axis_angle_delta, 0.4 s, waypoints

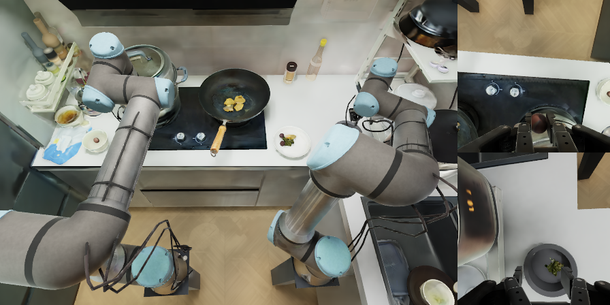R 521 -553 191, 0 -22 -98, 8 97 -22, 55. L 535 335 341, 19 0 -98, -3 100 0, 23. Camera -97 48 1067, 50 -2 -87, -5 -100 0

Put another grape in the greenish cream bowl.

right position: 0.0 0.0 0.0; rotation: -0.44 -0.79 -0.43 0.2; gripper: 5.6
left position: 5.5 15.6 -12.0; rotation: 0.11 -0.50 -0.86 2.1; gripper: 2.3
